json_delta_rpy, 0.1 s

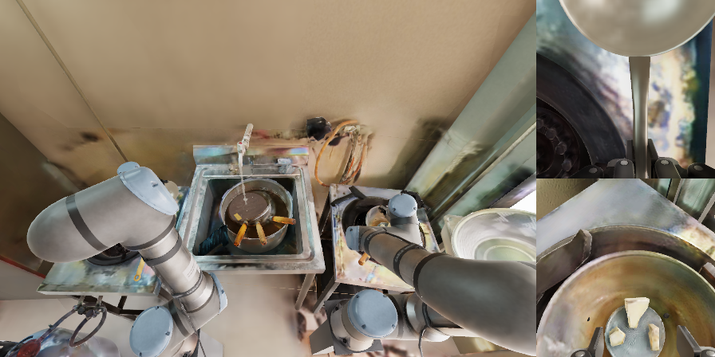R 345 -575 92, 29 -41 -87, -82 -57 0, 65. L 479 457 43, -1 0 -100, -12 -99 0, 13. Camera -112 -6 951, 65 -4 -76, -7 -100 -1

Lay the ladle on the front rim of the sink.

{"right": {"grip": 0.76}, "left": {"position": {"x": -2.0, "y": 0.0, "z": 5.0}, "grip": 0.00}}
